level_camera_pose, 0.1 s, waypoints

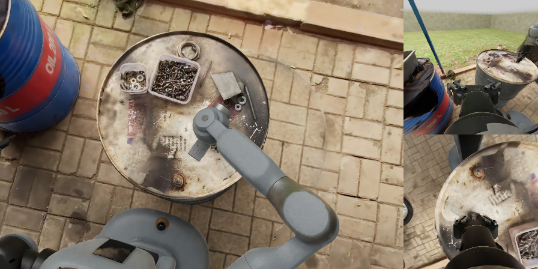R 24 1315 220, 0 100 0, -81 0 59, 15. L -585 1142 255, 52 57 63, 77 -1 -63, 102. Camera 1327, 0 98 19, 100 0 0
R506829305500600500419500559015 L354785314552557563577499437102

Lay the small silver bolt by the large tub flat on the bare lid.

R506828305500600500419500559000
